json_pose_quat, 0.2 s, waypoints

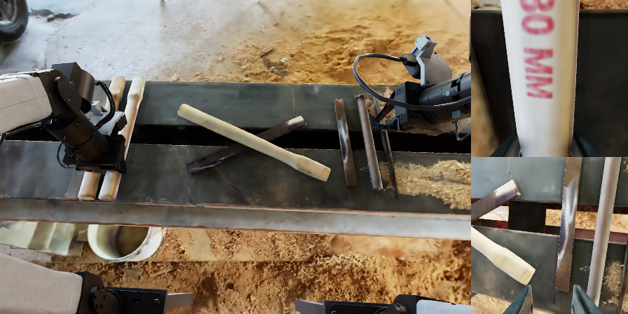R 329 -241 148, 28 30 -91, 10 -95 -28, 30. L 270 295 27, -3 -1 -100, 1 -100 1, 34. Camera 49 3 554, 44 5 -90, 5 -100 -3
{"right": {"position": [0.329, -0.241, 0.148], "rotation": [0.148, -0.978, -0.027, -0.145], "gripper": 0.030}, "left": {"position": [0.270, 0.295, 0.027], "rotation": [0.006, 1.000, 0.006, -0.013], "gripper": 0.034}}

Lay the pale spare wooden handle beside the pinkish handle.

{"right": {"position": [0.329, -0.241, 0.147], "rotation": [0.147, -0.978, -0.027, -0.145]}, "left": {"position": [0.273, 0.294, 0.022], "rotation": [0.001, 1.000, 0.006, -0.007], "gripper": 0.020}}
